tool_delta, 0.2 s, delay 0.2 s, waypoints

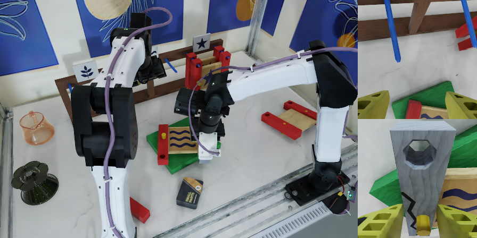R 81 627 540, -5 97 25, -100 -4 -4, 33. L -94 478 665, 4 82 57, 95 -21 23, 57. Camera 693, 0 70 71, 100 0 0

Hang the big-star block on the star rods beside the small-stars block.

R502489500505501500467 L501500500500500500501
